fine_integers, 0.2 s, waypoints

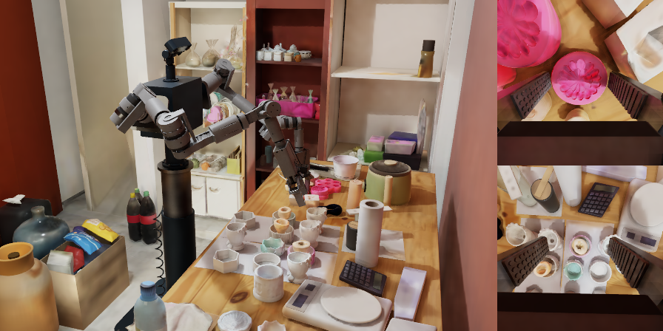R 630 -379 228, 39 6 -92, 15 -99 0, 79. L 497 151 15, 8 -5 -100, -50 -86 1, 79. Camera 932 -1741 851, -32 88 -34, 94 34 0
62993,-37906,22812,-30373,-2232,-6257,7912,49679,15108,1521,30012,-8072,1407,7920

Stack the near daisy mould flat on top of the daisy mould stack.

62934,-37709,22418,-30434,-2345,-6175,8060,49647,15207,1198,30049,-8119,1488,5306
